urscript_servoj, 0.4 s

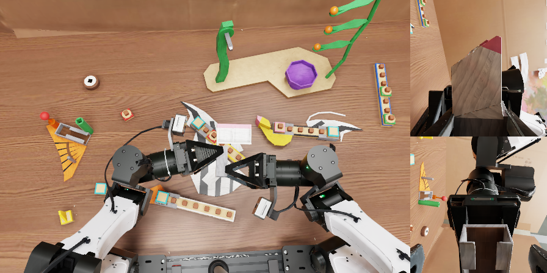R joints 22 66 17 45 -64 -101, 197 -15 238, 10 99 -2, -15 3 99, 83. L joints -19 76 21 60 62 -85, 239 10 251, 15 -99 4, -15 2 99, 38. Camera 44 46 888, 34 -2 -94, -6 -100 0
servoj([0.3803, 1.1500, 0.3006, 0.7807, -1.1141, -1.7603]) # right
rq_move(30) # right
servoj([-0.3293, 1.3296, 0.3689, 1.0450, 1.0886, -1.4844]) # left
rq_move(152) # left

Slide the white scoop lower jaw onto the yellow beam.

servoj([0.4323, 1.1654, 0.3299, 0.7863, -1.0419, -1.7594]) # right
rq_move(28) # right
rq_move(255) # left
